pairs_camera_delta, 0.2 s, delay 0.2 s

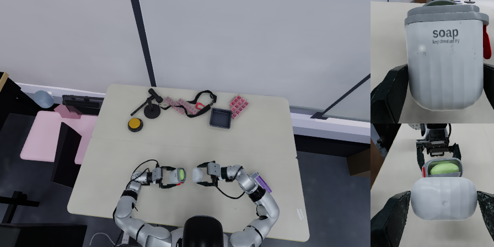R 62 224 944, -90 16 41, 4 -89 45, 67. L -48 254 1024, 98 3 18, 5 89 -45, 67. Camera 1116, 0 -42 -91

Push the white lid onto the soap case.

R: position x=-7 y=+2 z=+6 rotation rx=+0.7 ry=+0.0 rz=+0.8 grip=-41 | L: position x=+31 y=+7 z=-2 rotation rx=+0.8 ry=+4.2 rz=+5.4 grip=-41
